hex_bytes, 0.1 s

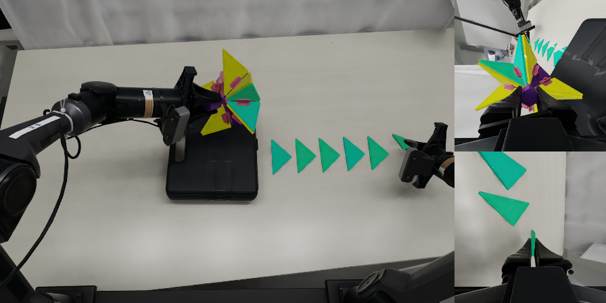R 495 717 384, -13 62 77, 5 -77 63, 4. L -6 567 392, 90 35 26, -29 92 -26, 26. Camera 762, 4 90 44, 100 -4 0

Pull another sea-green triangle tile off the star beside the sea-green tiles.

8078077FF800800800FFF800800800800800800FFF
